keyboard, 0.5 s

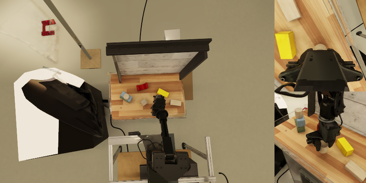R 94 860 68, 0 100 0, -46 0 -89, 28. Camera 910, 0 99 16, 100 0 0

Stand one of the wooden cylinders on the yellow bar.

> d34 r17 w33 k1 e1 j1 x11
